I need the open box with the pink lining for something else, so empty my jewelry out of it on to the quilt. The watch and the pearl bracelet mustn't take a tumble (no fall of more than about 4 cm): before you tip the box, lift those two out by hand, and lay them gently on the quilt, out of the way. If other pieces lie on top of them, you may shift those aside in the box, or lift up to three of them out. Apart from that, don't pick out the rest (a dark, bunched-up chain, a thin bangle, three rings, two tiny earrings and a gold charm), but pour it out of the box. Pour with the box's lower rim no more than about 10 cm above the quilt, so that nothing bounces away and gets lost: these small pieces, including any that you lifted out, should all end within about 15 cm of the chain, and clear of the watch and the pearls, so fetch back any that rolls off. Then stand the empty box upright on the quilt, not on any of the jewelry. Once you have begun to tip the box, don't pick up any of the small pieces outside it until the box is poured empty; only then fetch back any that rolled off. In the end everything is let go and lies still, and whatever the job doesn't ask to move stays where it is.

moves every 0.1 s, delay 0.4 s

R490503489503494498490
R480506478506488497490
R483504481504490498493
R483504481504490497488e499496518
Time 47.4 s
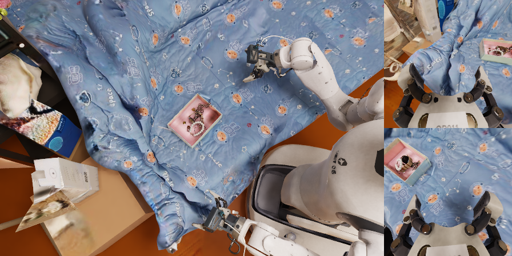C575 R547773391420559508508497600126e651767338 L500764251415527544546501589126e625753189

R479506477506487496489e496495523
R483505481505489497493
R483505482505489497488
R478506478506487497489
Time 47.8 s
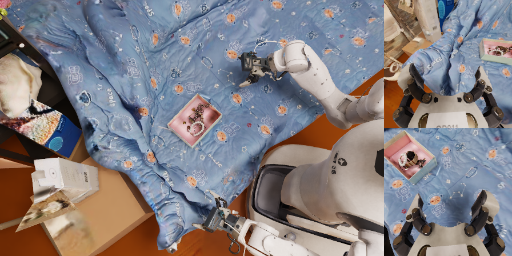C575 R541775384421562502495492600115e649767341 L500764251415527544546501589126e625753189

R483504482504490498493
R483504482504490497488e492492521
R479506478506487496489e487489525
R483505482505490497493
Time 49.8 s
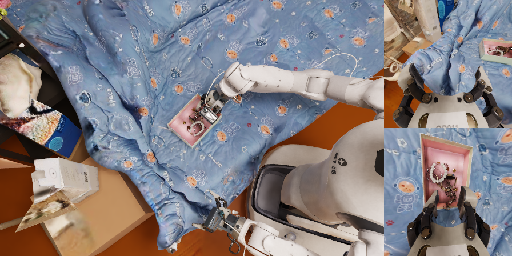C575 R506785344448581473424471558045e616750362 L500764251415527544546501589126e625753189

R492501493503496498488
R491503492503495498488e485481504
R490501491502495499493e485479506
R494502498504496499500
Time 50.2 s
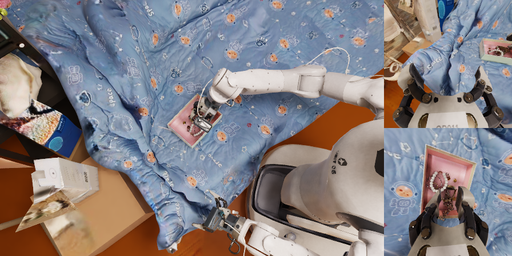C575 R500787336455584471416470545034e606742362 L500764251415527544546501589126e625753189

R495502498503497499500
R495501495502497499500
R495500496501497499500e491484504
R495500496501497499500e491482505
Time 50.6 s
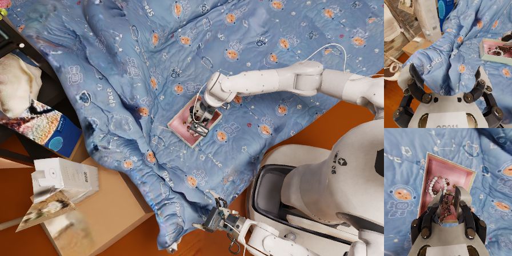C575 R496788333458586471413471539023e601736362 L500764251415527544546501589126e625753189

R495501501504498499500
R497501500
hold
hold
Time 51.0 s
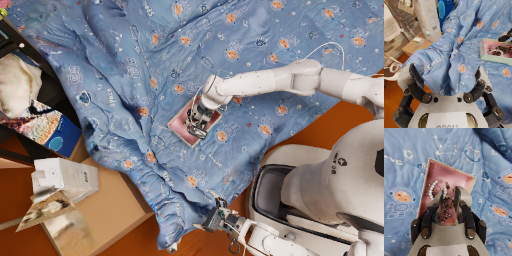C575 R495788330461587470411472535023e597733362 L500764251415527544546501589126e625753189

hold
hold
hold
R500509499
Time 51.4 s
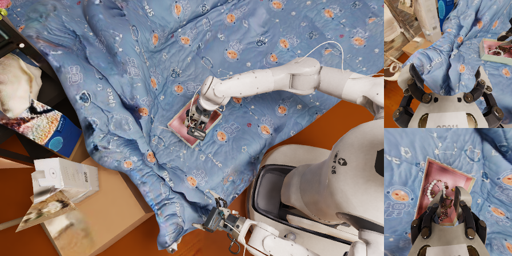C575 R494789330462588472410471533023e596730361 L500764251415527544546501589126e625753189

R500517497500500501500
R502523496
R503525496500500501500e501500502
R502524498e500498502
R503523504
R501515503
R501510499
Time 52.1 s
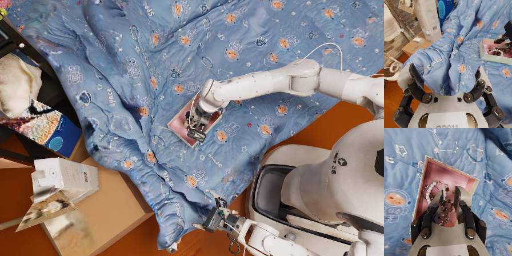C575 R493794329460587471411470533023e596731360 L500764251415527544546501589126e625753189

R502508500
R502506501e498494503
R502505502500500499478e498494503
R501502505501500499478
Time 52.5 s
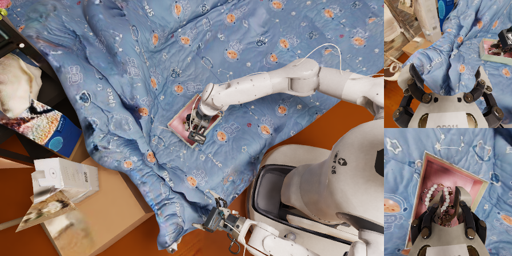C575 R493800329459587472411469532023e596731360 L500764251415527544546501589126e625753189

R501501504501501500489
hold
hold
hold
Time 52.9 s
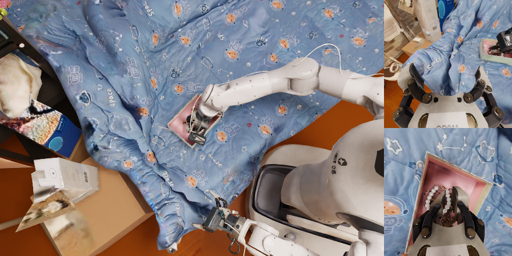C575 R494802328460587471410469532006e595730361 L500764251415527544546501589126e625753189

R501497500
R501492500
R501477497
R500464494
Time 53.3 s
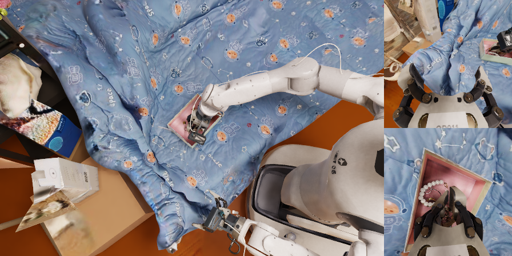C575 R493802329459587472411469533000e595730361 L500764251415527544546501589126e625753189

R498456492e499483512
R499457493e498481512
R499474498
R499491499
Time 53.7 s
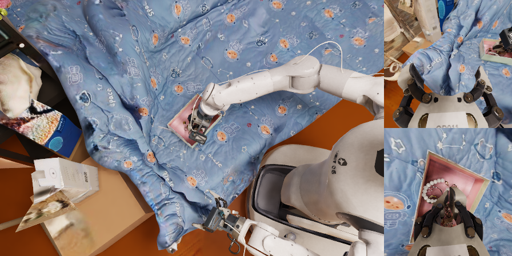C575 R495797329460588473411470533000e596729363 L500764251415527544546501589126e625753189

hold
hold
hold
hold
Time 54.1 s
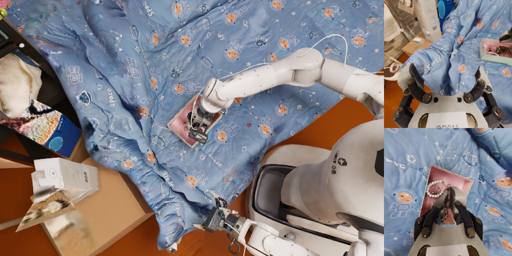C575 R494785327460587472411469533000e596724366 L500764251415527544546501589126e625753189

R500501507499506498514
R500503514498513496507
R500505518498516495505
R501506518498516495500
R501506517498516496500
R501505517498516496500
R501506517498516495506
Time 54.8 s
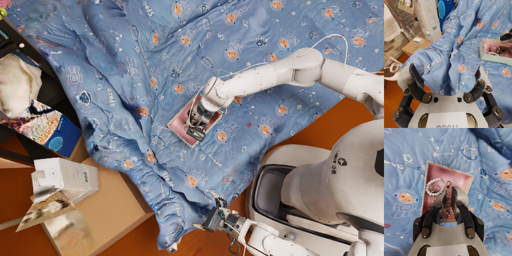C575 R495785330460588475414473544007e596724367 L500764251415527544546501589126e625753189

R500505517498515495506
R500503509499508497500
R500503508499508498500
R500503509498510498500
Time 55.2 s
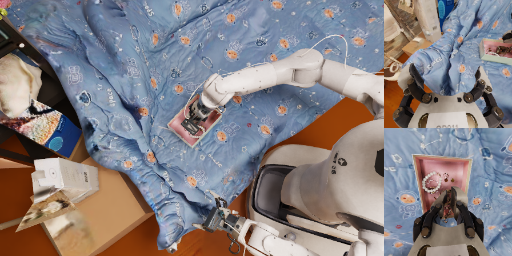C575 R495787337460590483425479563007e596725366 L500764251415527544546501589126e625753189

R501504509498510497500
R500503505499506498500
R500502503499504499507
R500502505499505498507
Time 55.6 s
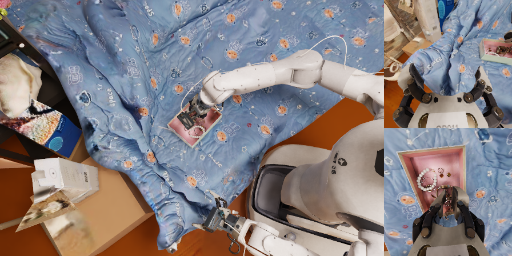C575 R495788342462591487434483573011e596726366 L500764251415527544546501589126e625753189

R501503506499506498500
R500502506499507498500
R500501506499506498500
R499501503500504499500
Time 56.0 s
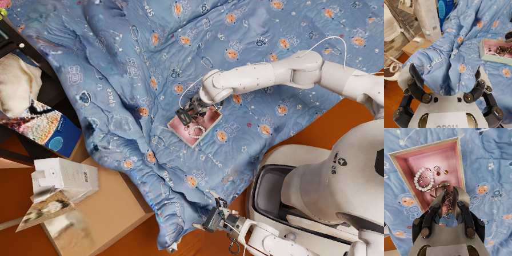C575 R495790345463592489442486580015e596726365 L500764251415527544546501589126e625753189

hold
hold
hold
hold
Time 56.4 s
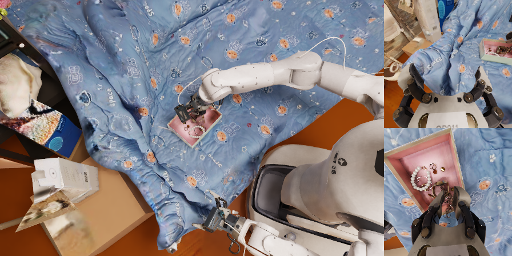C575 R496791348465593491448488584018e595726364 L500764251415527544546501589126e625753189

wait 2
R501512503500499500500
R502524505500498500500
R504529503
R504526500
R502517499
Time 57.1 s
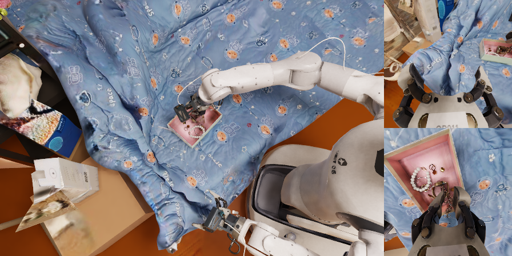C575 R495791348464593492449488585018e595726364 L500764251415527544546501589126e625753189

R503512500
R502507499
R502505498
R501503499499499500483
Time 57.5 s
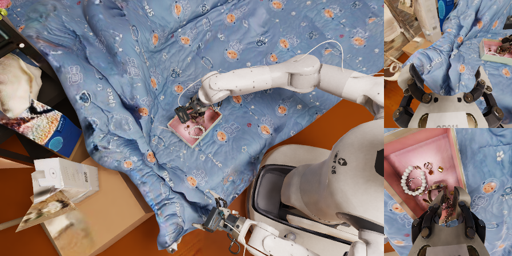C575 R495799349464593492448488584018e595728362 L500764251415527544546501589126e625753189

R501503499499499500483
R502503500500500499492
R502502500
R501502500
